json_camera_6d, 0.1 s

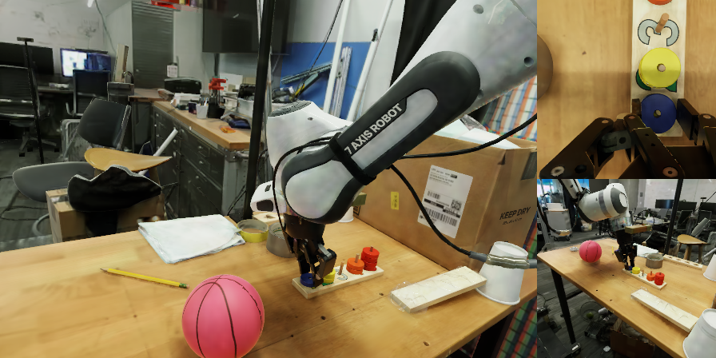R 86 190 667, 16 88 45, 53 31 -79, 35. Camera 406, 10 -95 -30
{"arm": {"position": [0.086, 0.190, 0.667], "rotation": [0.833, -0.368, 0.413, 0.528, 0.310, -0.791], "gripper": 0.035}}

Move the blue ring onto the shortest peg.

{"arm": {"position": [0.086, 0.190, 0.667], "rotation": [0.833, -0.368, 0.413, 0.528, 0.310, -0.790], "gripper": 0.029}}
